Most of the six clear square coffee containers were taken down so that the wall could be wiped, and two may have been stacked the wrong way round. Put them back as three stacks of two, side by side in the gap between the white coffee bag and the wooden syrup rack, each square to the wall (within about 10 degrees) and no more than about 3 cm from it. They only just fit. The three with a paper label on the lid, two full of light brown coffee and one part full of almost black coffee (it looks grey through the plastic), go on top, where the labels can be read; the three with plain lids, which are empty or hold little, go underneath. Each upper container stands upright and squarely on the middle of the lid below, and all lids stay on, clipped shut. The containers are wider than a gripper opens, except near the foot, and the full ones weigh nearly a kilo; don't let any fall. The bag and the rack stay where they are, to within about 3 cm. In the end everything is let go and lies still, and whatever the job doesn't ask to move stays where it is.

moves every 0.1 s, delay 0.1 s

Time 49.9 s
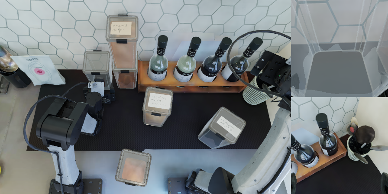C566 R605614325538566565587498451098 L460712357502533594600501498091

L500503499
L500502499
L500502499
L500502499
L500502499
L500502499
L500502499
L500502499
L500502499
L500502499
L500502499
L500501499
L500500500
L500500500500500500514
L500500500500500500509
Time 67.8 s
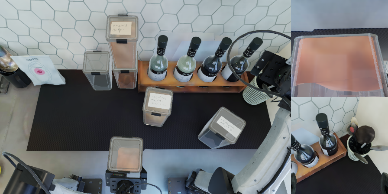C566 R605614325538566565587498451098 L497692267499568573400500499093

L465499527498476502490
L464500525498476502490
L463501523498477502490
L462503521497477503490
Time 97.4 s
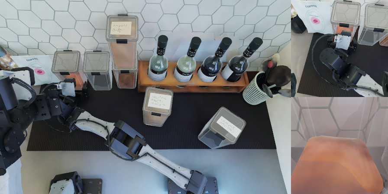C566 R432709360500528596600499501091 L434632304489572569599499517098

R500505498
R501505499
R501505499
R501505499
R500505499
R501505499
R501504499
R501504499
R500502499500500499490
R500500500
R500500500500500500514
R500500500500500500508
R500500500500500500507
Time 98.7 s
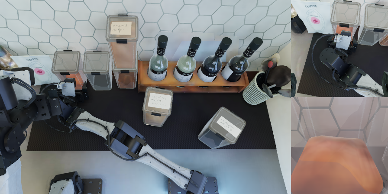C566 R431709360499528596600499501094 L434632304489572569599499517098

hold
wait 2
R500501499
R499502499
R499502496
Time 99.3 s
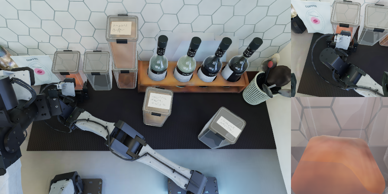C566 R431709360498528596600500502097 L434632304489572569599499517098

R501504493501501500500
R502505490
R503504486
R502495482
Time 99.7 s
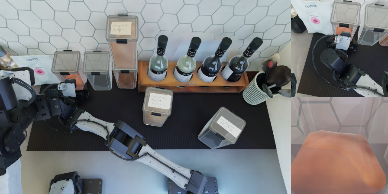C566 R432713359499529596600498502097 L434632304489572569599499517098

R499484479503502504500
R503482468501502501500
R506481460500503499500
R503477458499504496500
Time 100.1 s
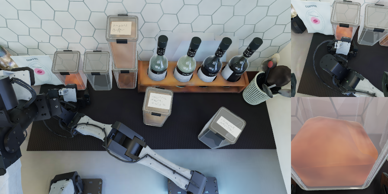C566 R433714354500529596600498501097 L434632304489572569599499517098

R498472460499506495500
R495468469499507496500
R495465476500507498500
R504481483497508498500
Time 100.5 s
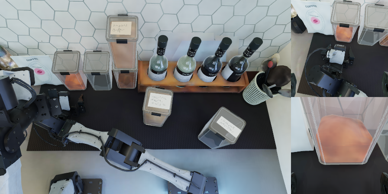C566 R428706342501531595600498500097 L434632304489572569599499517098

R513506487493508496500
R527522489488507495500
R537523489485506495500
R542514491484505497500
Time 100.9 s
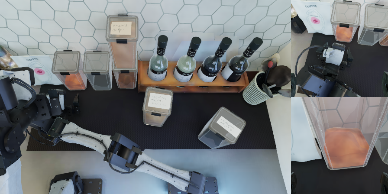C566 R429703339505536593600500494097 L434632304489572569599499517098

R537488496487504504500
R537471502490504509500
R539469504491504510500
R541477502491503511500
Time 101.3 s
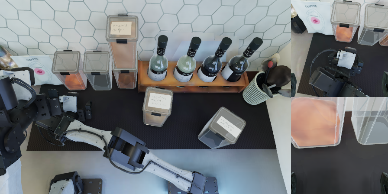C566 R442708337510550586600494492097 L434632304489572569599499517098

R540484499491502510500
R541488497491500510500
R540487497491499510500
R530484498493499510500
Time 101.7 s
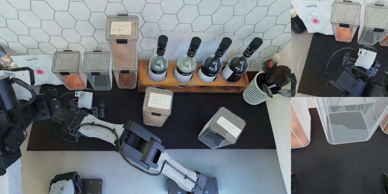C566 R457706336509560579599498490097 L434632304489572569599499517098

R528478500494498510500
R530476499493497509500
R538475497492496506500
R528477499495497505500
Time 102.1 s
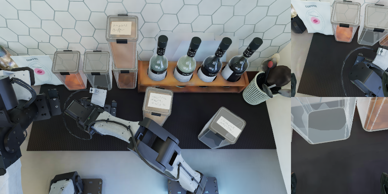C566 R468704336504568573599505490097 L434632304489572569599499517098

R522470499496497505500
R520467497495496504500
R525463495494496503500
R525467495495497502500
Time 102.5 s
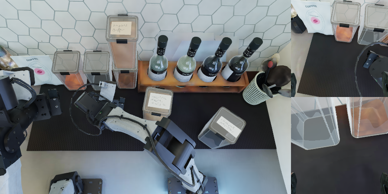C566 R475696337498571570599511491097 L434632304489572569599499517098

R522471494496497500500
R518479491497497498500
R515483489497497498500
R514481491498498498500
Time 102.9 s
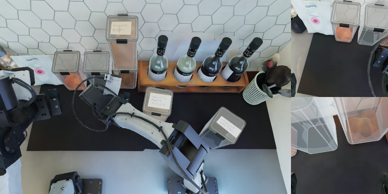C566 R479687338495573568599514493097 L434632304489572569599499517098

R513480494
R512480495
R511480496500500500500
R509477497
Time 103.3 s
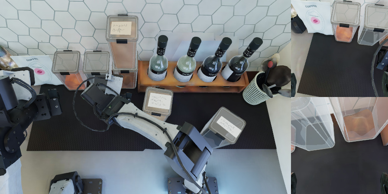C566 R480685336495574567599512493097 L434632304489572569599499517098

R509475498
R508475498
R508478498
R508482498
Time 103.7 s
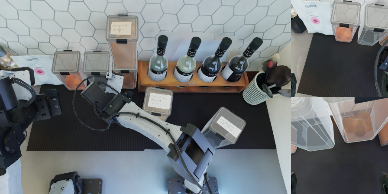C566 R481682336495575566599513493097 L434632304489572569599499517098

R507485498
R507486498
R506485499
R506485499
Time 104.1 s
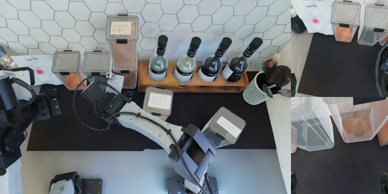C566 R482681336495575566599513493097 L434632304489572569599499517098

R505487499
R503491499
R501497500
hold
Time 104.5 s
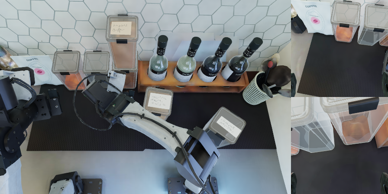C566 R483677335494574567599514493097 L434632304489572569599499517098

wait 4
R500502500
R500502500
R500502500
R500502500
R505488498500500501500
R509474496
R513462494501499502500
R519453494
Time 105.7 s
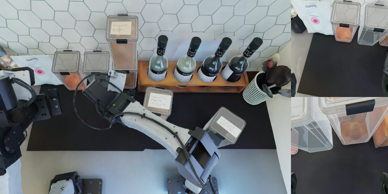C566 R484675335495574567599513493097 L434632304489572569599499517098

R526454494
R528462495499500500500
R532470496497500499500 L505499506504500501500
R534475496496500498500 L510499513507499502500
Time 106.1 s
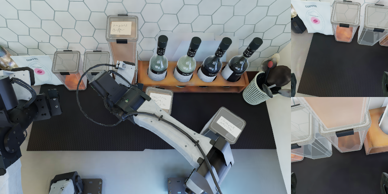C566 R491660335493572570598517492097 L434632304489572569599499517098

R536478495496500498500 L513497518509498503500
R538477496497500498500 L517497521511498503500
R538478496498499498500 L520498522512498502500
R537479496498499498500 L523500521512499502500
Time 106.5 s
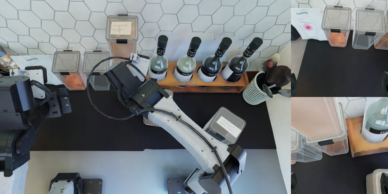C566 R503652336497573568598515489097 L441634308491567573599501512098

R537481496498500498500 L525500520513499501500
R537481496498500498500 L527500520513499501500
R538481496497500498500 L530501519513500501500
R525487495498499499500 L517497514511498500500
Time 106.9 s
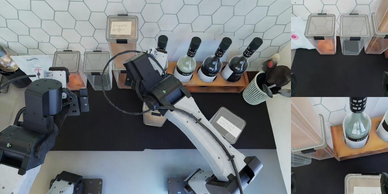C566 R517646337501573568598512485097 L452638313495561579600502504098

R525487495498499499500 L518497512511497499500
R528489494498499498500 L523499510512498499500
R535485495 L535504509512501499500
R527487495499499499500 L523502508509499499500
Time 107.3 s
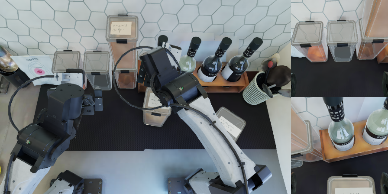C566 R527642337505574567598510482097 L462641315499555583600503500098

R526485494499499499500 L521500507510497499500
R527486494499499499500 L524501505511497498500
R534486495499500499500 L535510503510500499500
R527488494 L524507503508499499500
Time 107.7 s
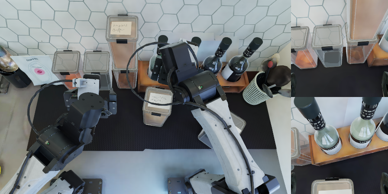C566 R538637337508574567597508479097 L472644315503549587600503495098

R525487493500499499500 L523505502509498498500
R526487493500499499500 L526504498510498497500
R533485494500500499500 L534509494510500498500
R525488494 L524506497508498498500
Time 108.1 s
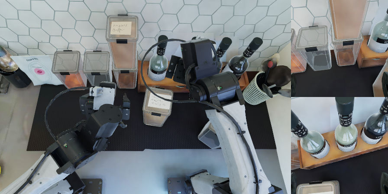C566 R550633336513574566597506475097 L482648314508543590599503490098

R524487494500499499500 L521506495509497497500
R526488493500499499500 L523506492510498496500
R533486493500500499500 L530510487510500496500
R524490494 L522507491507499497500
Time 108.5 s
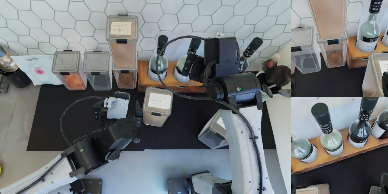C566 R561629334517573566595504471097 L492652310512537592599503486098

R522489494501498499500 L520507490508498496500
R524488493501499499500 L521508487509499495500
R532486493502500499500 L525514482509500495500
R523488494 L519511487507499496500
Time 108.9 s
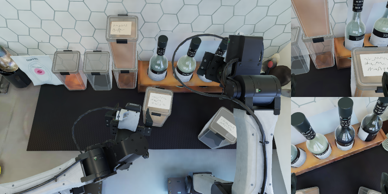C566 R572625332522572565594502466097 L501657305518530594598502481098

R521489495501499499500 L517511488507499494500
R523489495501499499500 L518513487507499493500
R531486495502501498500 L522521483507501494500
R524493498 L518516487505500495500
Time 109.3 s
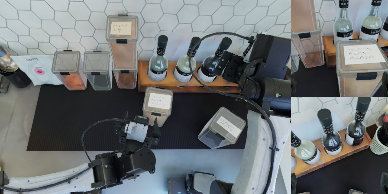C566 R583620329527570566592500461097 L508663300523525594597500477098

R522497500500499499500 L515519492505499494500
R524497500500499500500 L514522495505498493500
R530494499501501499500 L516530494504499495500
R531492498502502499500 L516534494504500496500
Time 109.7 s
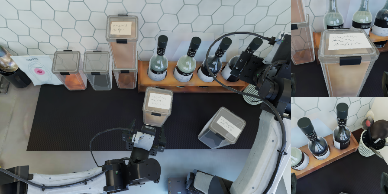C566 R594617326533568565590498456097 L514672296526521594597499474098

R528494499502502499500 L514533496504500494500
R522496500501501500500 L509526498504500494500
R511499504 L508527499504500494500
R502501507501497502500 L508528499504501493500
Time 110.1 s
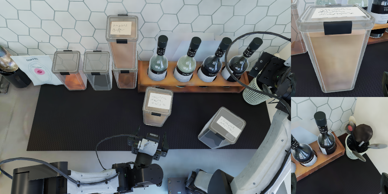C566 R605614323540566563586496449097 L517685295528520594596499472098

R496503507501496502500 L506523499503501494500
R497503507500497502500 L504526501503502496500
R497504506500497502500 L505524503503503494500
R497503506500497502500 L505521502502503496500
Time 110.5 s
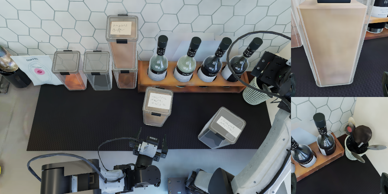C566 R605613324540566564587496450097 L519695295529517594596497471098

R498503506 L503521505501502498500
R499503505 L503515508501502497500
R499502503 L502519509501502500500
L502517506
